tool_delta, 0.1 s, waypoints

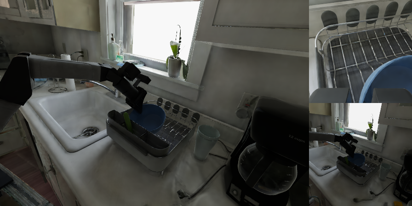R -35 326 569, 62 68 38, 57 -7 -82, 4. Camera 448, 5 43 90, 99 -13 0

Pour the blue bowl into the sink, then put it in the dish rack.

R496507504500500503496
